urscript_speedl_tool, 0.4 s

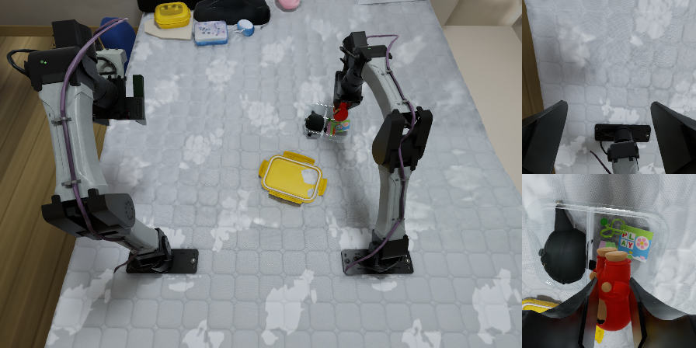R 277 764 657, 1 94 34, 99 2 -10, 29. L -327 576 449, -2 89 46, 100 1 2, 87. Camera 889, 1 89 46, 100 -1 0

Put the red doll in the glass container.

speedl(in_tool([0.012, 0.010, 0.005, -0.04, 0.01, 0.11]), a=5) # right
rq_move(202) # right
speedl(in_tool([0.000, 0.000, 0.000, 0.00, 0.00, 0.00]), a=5) # left
rq_move(0) # left
